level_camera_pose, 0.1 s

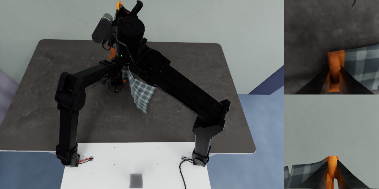R -64 299 473, -18 -8 98, 61 -79 5, 12. L -135 813 551, 0 94 34, 2 -34 94, 12. Camera 832, 1 87 49, 100 -1 0
R484575368482492598561421505012 L466703388500594534502466594012

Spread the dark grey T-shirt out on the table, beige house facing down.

R490573371483492598563423505000 L464697389502593537507463593000
